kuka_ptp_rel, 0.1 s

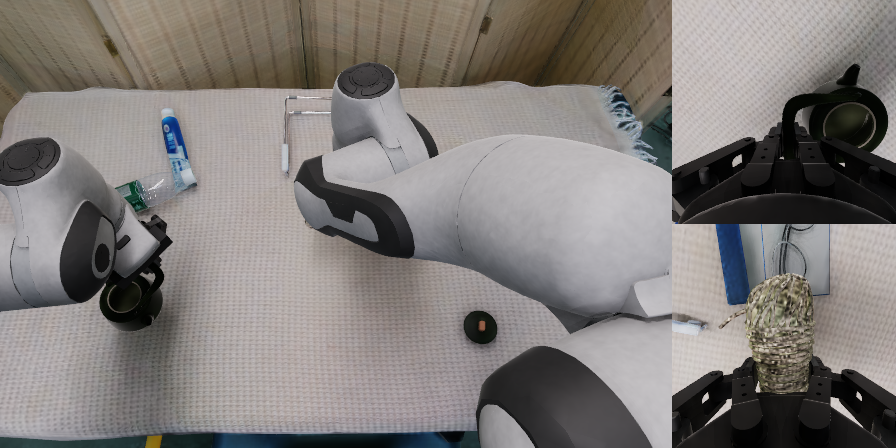R joints 8 26 13 -114 -9 139 54, 570 -35 97, -1 -1 -100, -95 -30 1, 44. L joints -4 -2 13 -150 1 148 90, 430 319 125, 0 0 -100, -80 60 0, 10. Camera 191 -23 852, 41 4 -91, 5 -100 -2

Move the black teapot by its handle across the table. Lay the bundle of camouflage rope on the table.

R: PTP_REL {A1 -1.26, A2 -1.18, A3 -0.03, A4 -1.88, A5 -0.07, A6 0.65, A7 -2.31}
R: GRIP(3.8)
L: PTP_REL {A1 -0.65, A2 0.48, A3 -0.73, A4 0.63, A5 -0.14, A6 -0.19, A7 -1.26}
L: GRIP(0.0)
